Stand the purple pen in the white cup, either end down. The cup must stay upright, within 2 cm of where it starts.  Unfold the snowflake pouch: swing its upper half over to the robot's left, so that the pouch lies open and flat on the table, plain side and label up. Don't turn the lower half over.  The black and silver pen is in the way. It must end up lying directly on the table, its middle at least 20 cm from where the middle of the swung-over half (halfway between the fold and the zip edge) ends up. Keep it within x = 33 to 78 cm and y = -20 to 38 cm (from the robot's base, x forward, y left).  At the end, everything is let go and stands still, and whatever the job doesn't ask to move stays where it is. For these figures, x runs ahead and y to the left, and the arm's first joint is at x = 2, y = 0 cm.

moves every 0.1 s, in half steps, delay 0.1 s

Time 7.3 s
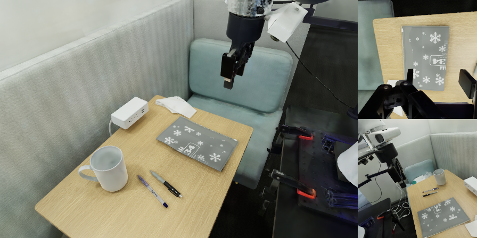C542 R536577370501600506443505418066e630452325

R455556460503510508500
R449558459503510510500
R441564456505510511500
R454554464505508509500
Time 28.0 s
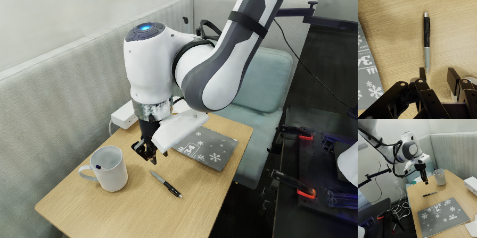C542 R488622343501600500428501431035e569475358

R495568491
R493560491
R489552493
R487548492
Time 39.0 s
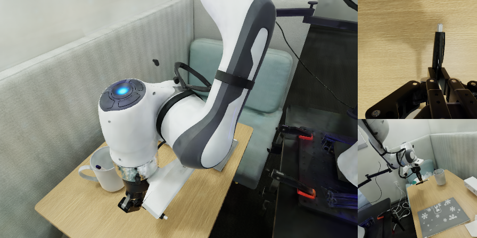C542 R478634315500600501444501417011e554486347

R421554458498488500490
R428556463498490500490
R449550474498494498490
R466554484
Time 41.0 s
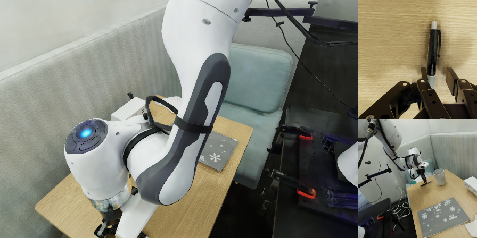C542 R465648308501600500449500414031e544504344

R494508501
R496502501
hold
hold
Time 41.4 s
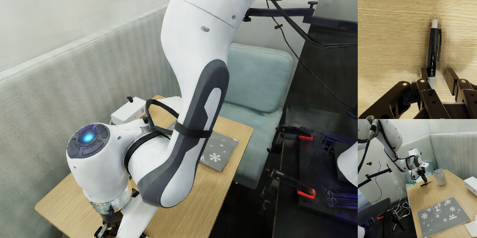C542 R465651308500600500451500413031e543506343

hold
hold
hold
hold
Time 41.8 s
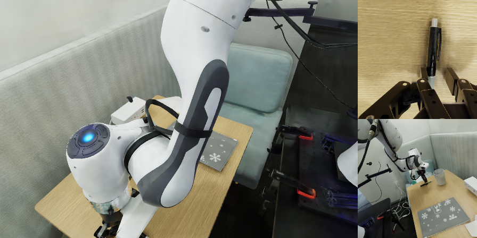C542 R464651308499600500450500413031e543506343

hold
R502470500
R502442500
R517416526
R536394555496500500500
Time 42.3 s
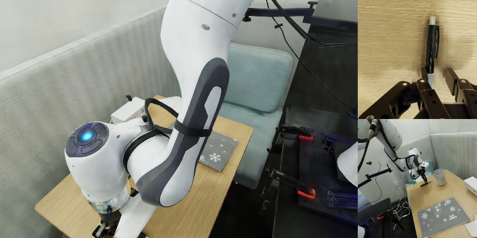C542 R464650308499600500450500414031e543505343

R559412580
R575436594495500495500
R581460595492500497500
R569476561492498497500
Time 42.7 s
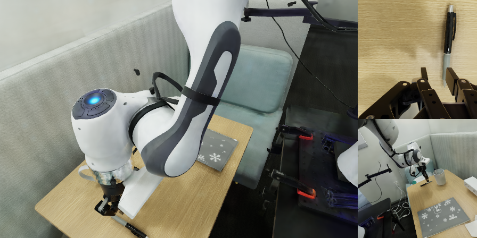C542 R465639317497600501448499414031e549496348

R566480554492498499500
R564480556492496499500
R564478566492496499500
R553476557494498499500
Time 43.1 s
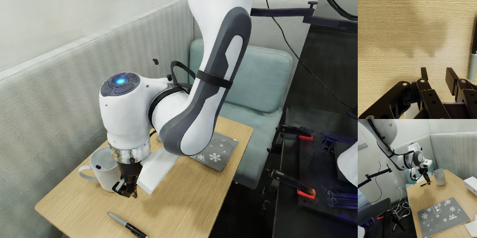C542 R473638329496600498447496415031e553491355

R553476561494498499500
R555476563492498501500
R560476572492498501500
R552478555494498499500
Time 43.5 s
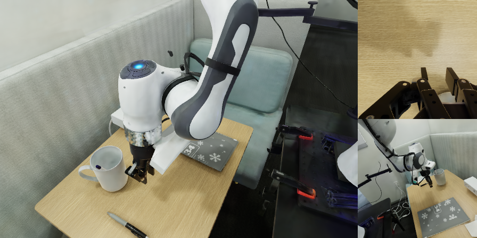C542 R478638338496600496447495416031e557488359

R553478557494498499500
R553476557492496501500
R556476565492496501500
R548478552494496501500
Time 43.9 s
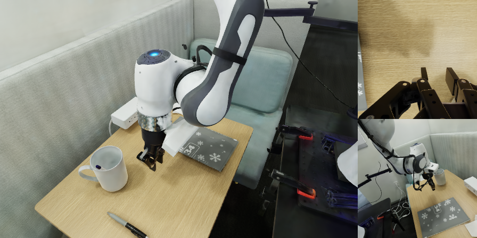C542 R484637350495600494446492416031e562486365

R549478556494498501500
R551478557494498501500
R554476565492498503500
R546478552494498503500
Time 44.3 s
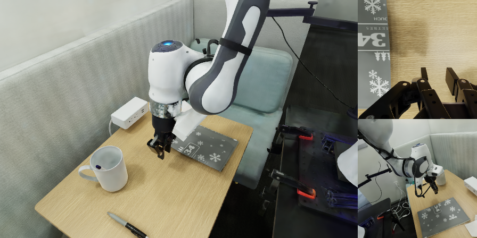C542 R489637359494600493446491417031e566484370

R547478556494498503500
R549478558494498501500
R552478565494496503500
R542478550494496501500
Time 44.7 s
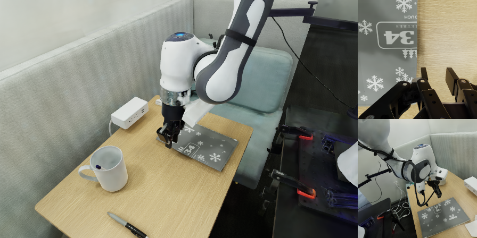C542 R496636371493599490445488418031e573483376

R546480554494496503500
R545480556494498503500
R550480565494498503500
R542480550494498501500
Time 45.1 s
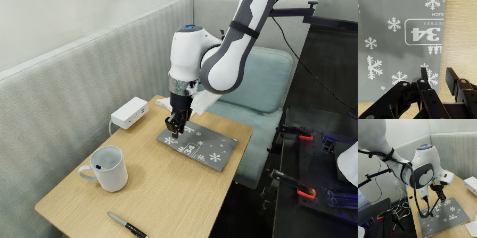C542 R501635381491599489444486418031e579483381

R544480552494496501500
R546482554494496501500
R550482565492496501500
R542484550494496501500
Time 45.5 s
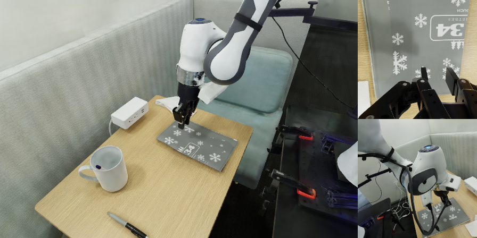C542 R506634391489599487444484419031e585482385

R544490552492496501500
R542496552492496501500
R540498551492496501500
R531500544492498501500
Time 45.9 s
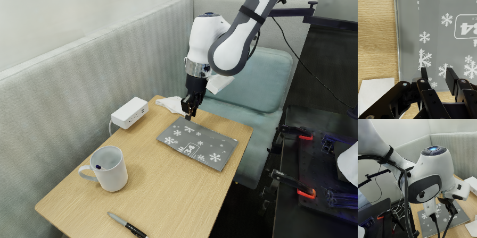C542 R512634400489598487444483419031e591482388

R522508535492496501500
R515516526492496501500
R510518519492496501500
R508520517492496501500
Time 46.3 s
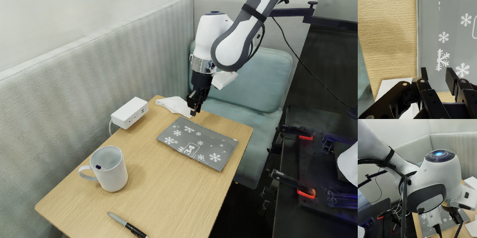C542 R517635408488598486443482420031e594483390

R508518517494496501500
R508514517494496501500
R508512515496496500500
R508510515
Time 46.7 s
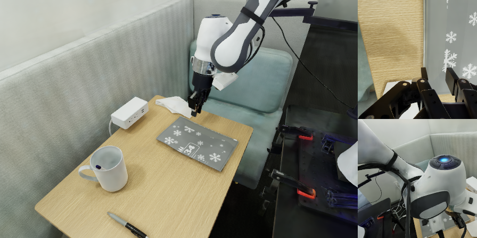C542 R518638410488598485443480420031e595486393

R510510515
R508508513496496500500
R505506509496494500500
R503502504496494500500
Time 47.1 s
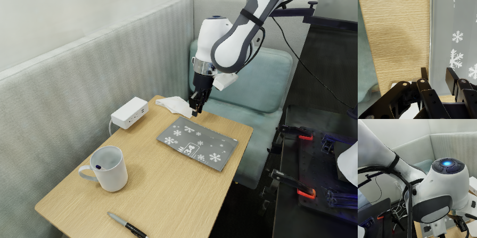C542 R519639412488598485443480420031e595487394

R504500502496494500500
R504500502
R504498502
hold
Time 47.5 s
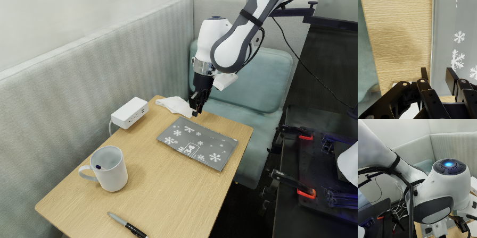C542 R519640413488598484444480419031e595488394

hold
hold
R497498496
R497498496
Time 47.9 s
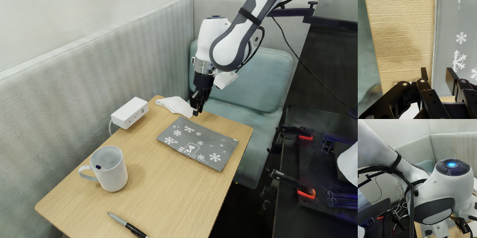C542 R520640413489598483445480419031e596488395

hold
hold
hold
hold
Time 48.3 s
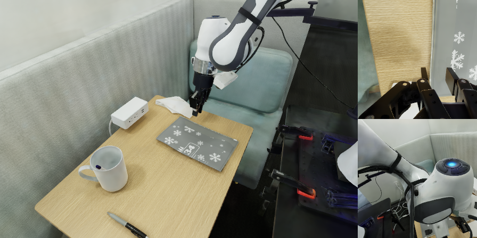C542 R519640413489598483445479419031e596488395

R500506498
R499512496
R499518494
R497520496
R494522497
R494524499
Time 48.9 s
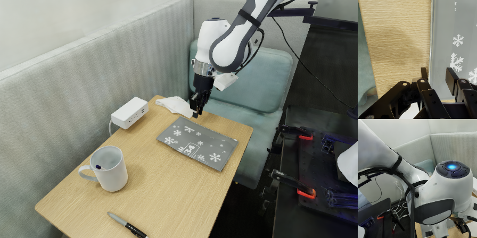C542 R520641411489598481445478419031e596489395

R494526501
R492526501
R492526503
R492526503506500501500
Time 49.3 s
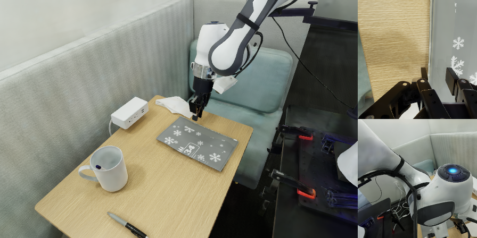C542 R519644410489597480445477419031e595491396

R492526503506500501500
R492526503506500501500
R493520505506500501500
R495518507506500501500
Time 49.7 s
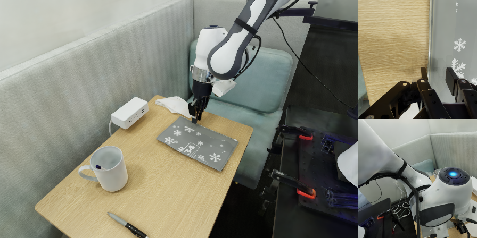C542 R519646409489597480445477419031e593493397

R495516509508502501500
R497516510508500501500
R497518510508500501500
R497518508506500501500
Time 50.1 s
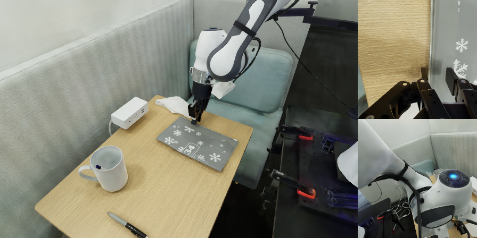C542 R519648409489597480445477419031e592494397

R497518510506500501500
R497518510508500501500
R497518510508500501500
R497518510508500501500
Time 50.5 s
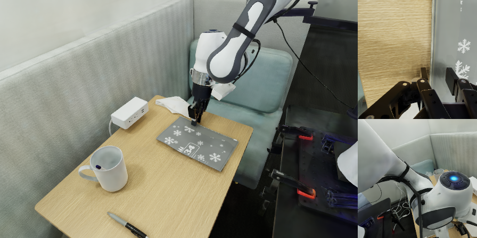C542 R519650409489597480445477420031e592495398

R497520508508500501500
R497522508506500501500
R500500500500500500500
hold
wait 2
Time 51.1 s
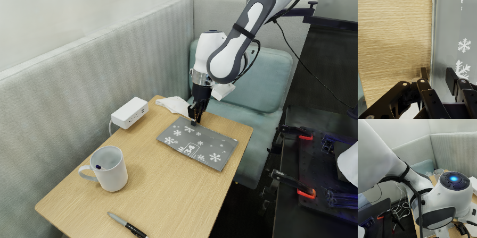C542 R518650409488597480445477420031e592496398

R500502500500500500493
R500504500500500500493
R500506502502500500488
R500506502502500500493
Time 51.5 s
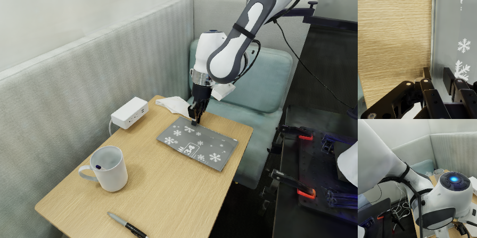C542 R518650409488597479445476420023e592496398

R500508502502500500489
R500508502502500500494
R500508502502500500489
R500508504502498500494
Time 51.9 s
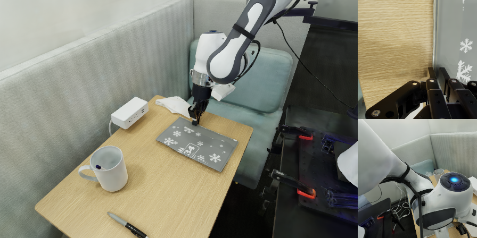C542 R518650409488597479445476420010e592496398

R500508502502498500490
R501508504502500500493
R501508504502500500494
R502508502502500500495
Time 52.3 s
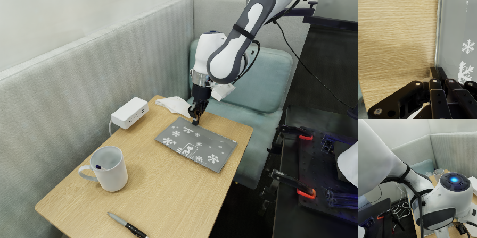C542 R518650409488597479445476420005e592496398

R500466500515500492495
R497424496526500483495
R493396489540500473495
R492372483548502468495
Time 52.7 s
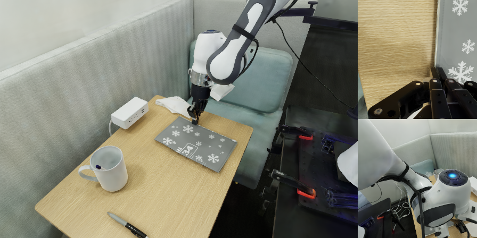C542 R517648409491598484445482418004e589493395

R500388484539502475495
R511414489526504483495
R524446499515506492495
R533472508509506495495
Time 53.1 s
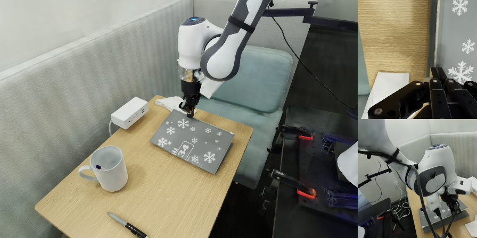C542 R513636406502600500446501416004e579482380

R531486508504506497495
R522488501
R511484495
R503484494
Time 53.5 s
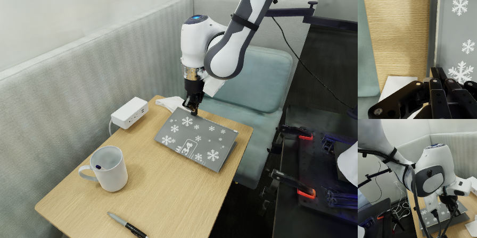C542 R517635407504600502444504417004e580480379

R499486496
R498492498
hold
hold
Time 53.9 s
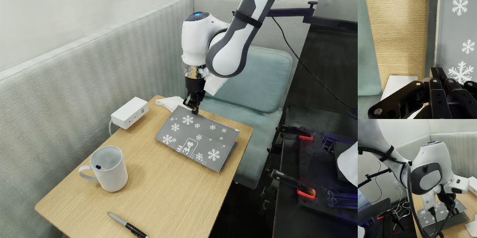C542 R517633407504600503443505418004e581478377

R498506502
R496506501
R496506501
R496504500
R496504500
R496504500
R496506500
R496506500
R498504500
R498504502
R498502502
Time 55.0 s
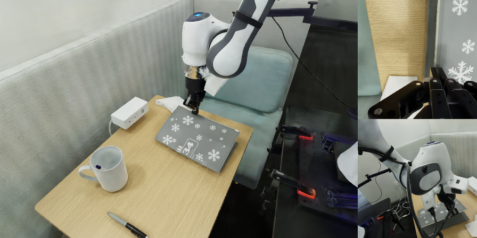C542 R517633406504600503443505418004e581478377

R498500504
R498500504
hold
hold
hold
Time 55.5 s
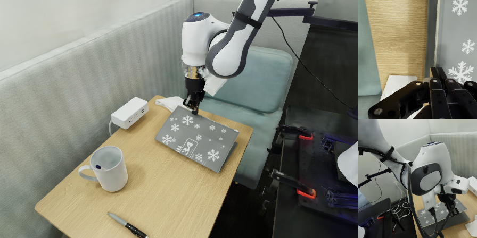C542 R517633407504600503443505418004e580478377

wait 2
R500472496515496492495
R501444492530492486495
R496418481541492477495
R496396469548494472495
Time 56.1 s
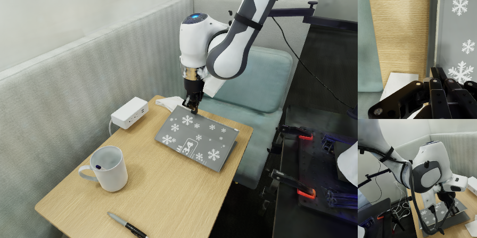C542 R516632407507599509446511417004e578477373

R497386461552494472495
R501388462554496472495
R505398460554496472495
R507410461552496472495
